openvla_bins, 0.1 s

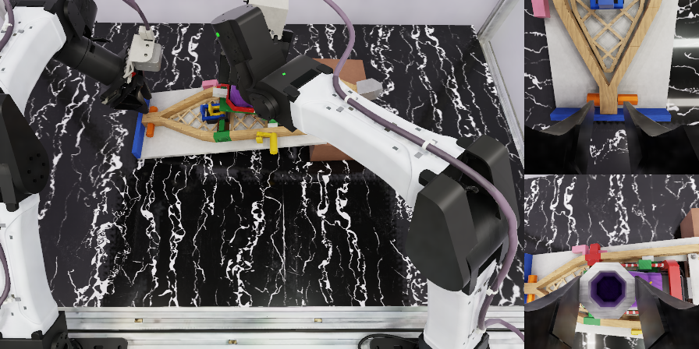R -26 -194 695, -9 -55 83, 99 8 15, 53. L -234 -148 775, 67 32 68, 0 91 -42, 29. Camera 724, 1 -45 -89

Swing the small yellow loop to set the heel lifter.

128 128 128 127 128 128 120 128 128 128 128 128 128 89
